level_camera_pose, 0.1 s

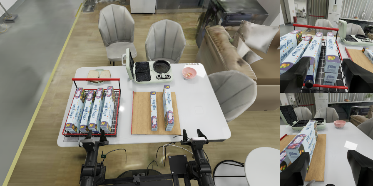R 306 881 316, -4 20 98, 100 0 4, 69. L -267 848 302, -2 14 99, 100 -4 2, 58. Camera 1055, -1 82 57, 100 1 0
R577720329496520598600500504069 L433712326498514599600496502058

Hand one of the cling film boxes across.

R572709335490532594599512507068 L435698338501539592600496501058
